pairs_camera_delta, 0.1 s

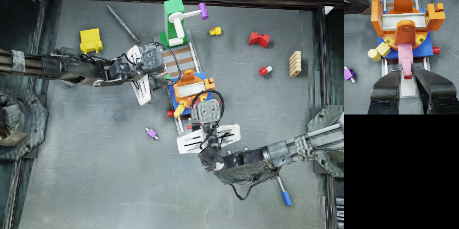R 70 14 880, -17 -51 85, 98 -21 7, 11. L -13 -100 923, 76 -3 65, -25 -94 24, 16. Camera 948, 1 -25 -97

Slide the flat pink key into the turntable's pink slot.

R: position x=-2 y=-9 z=+2 rotation rx=+0.4 ry=-0.1 rz=-0.3 grip=-11 | L: position x=-1 y=-2 z=+1 rotation rx=+0.0 ry=-0.1 rz=-0.3 grip=-1
